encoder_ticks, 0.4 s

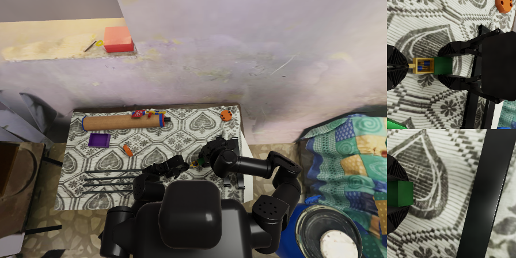R joints -44 -41 73 -130 -160 -61 -75, 306 -66 26, -8 26 -96, -95 -31 0, 34. L joints 11 23 -32 -144 -46 62 -74, 275 24 51, 20 -62 -76, -96 -30 -1, 0. Camera 72 -13 1153, 35 -1 -94, -4 -100 -1
1543,1583,2875,571,230,1356,1191,34,2171,2307,1686,413,1524,2753,1209,0

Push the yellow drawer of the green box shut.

1543,1583,2875,571,230,1356,1191,18,2192,2286,1699,470,1553,2695,1259,0
